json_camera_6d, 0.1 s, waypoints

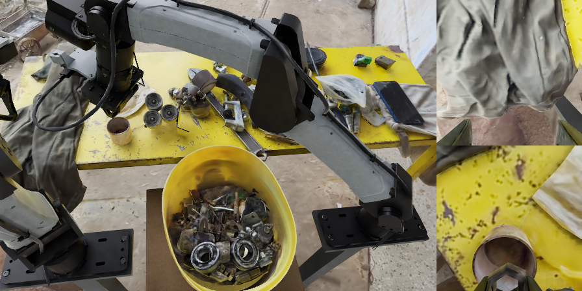R -211 -73 614, -31 48 82, 36 -74 57, 19. L -375 -59 520, 0 36 93, 97 22 -8, 47. Camera 567, 6 -57 -82
{"right": {"position": [-0.211, -0.073, 0.614], "rotation": [-0.881, -0.470, -0.058, 0.359, -0.743, 0.565], "gripper": 0.019}, "left": {"position": [-0.375, -0.059, 0.520], "rotation": [0.230, -0.909, 0.347, 0.973, 0.215, -0.080], "gripper": 0.047}}

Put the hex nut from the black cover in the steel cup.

{"right": {"position": [-0.211, -0.062, 0.626], "rotation": [-0.878, -0.474, -0.065, 0.360, -0.745, 0.562], "gripper": 0.000}, "left": {"position": [-0.375, -0.059, 0.519], "rotation": [0.231, -0.913, 0.337, 0.973, 0.218, -0.077], "gripper": 0.048}}
